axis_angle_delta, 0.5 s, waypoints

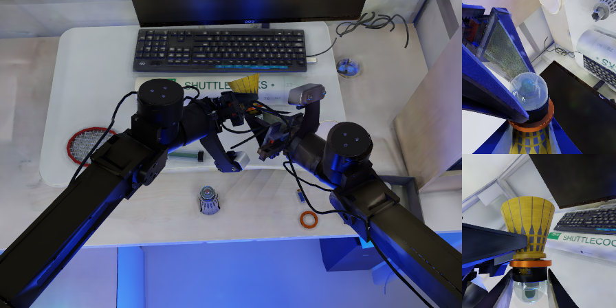R 382 -53 285, 70 70 -14, 54 -64 -54, 32. L 408 -36 306, 53 -80 -29, 36 52 -78, 36. Camera 14 5 909, 43 -2 -90, -5 -100 -1

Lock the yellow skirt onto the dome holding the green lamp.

right position: -0.2 -0.2 -0.3; rotation: -0.47 0.03 -0.88 0.6; gripper: 0.0
left position: -0.6 -0.4 0.1; rotation: -0.13 0.52 -0.84 2.8; gripper: 0.0
